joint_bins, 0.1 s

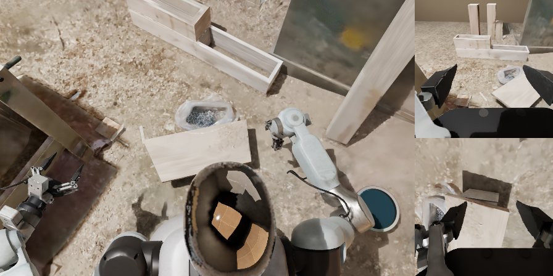R joints -40 54 4 97 128 10 87, 458 -252 264, 16 4 -99, -95 -26 -17, 71. L joints 121 -60 -98 -117 -53 11 55, 299 444 586, 88 -39 -28, -41 -91 -3, 92. Camera 4 38 1552, 34 -2 -94, -4 -100 1

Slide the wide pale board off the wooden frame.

135 133 125 112 134 131 128 194 128 128 128 128 128 128 128 255
